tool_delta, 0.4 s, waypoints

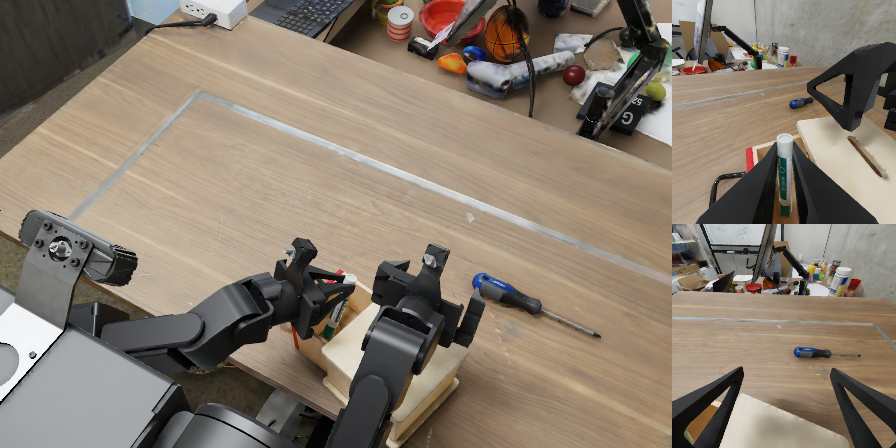R 145 818 520, 42 41 81, 89 -1 -46, 99. L 14 854 535, 84 30 45, 50 -12 -86, 15. Camera 988, 0 80 60, 100 0 0

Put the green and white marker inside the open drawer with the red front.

R501502500 L491500500500498499495
